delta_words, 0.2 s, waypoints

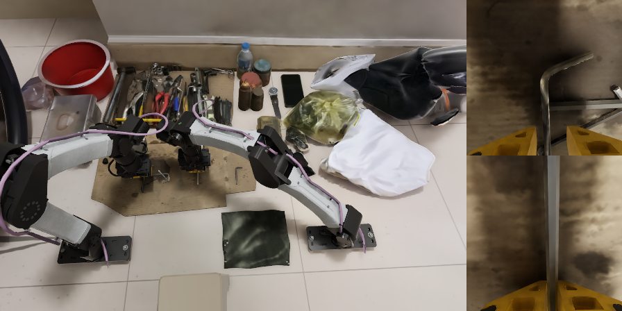R -113 847 424, 3 100 -1, 100 -3 5, 5. L -292 825 396, 3 100 8, 99 -4 10, 19. Camera 863, 1 87 49, 100 -1 0

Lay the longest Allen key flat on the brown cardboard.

R left 1 up 2 tipaway 0 open 12 L near 1 tipaway 0 open 1
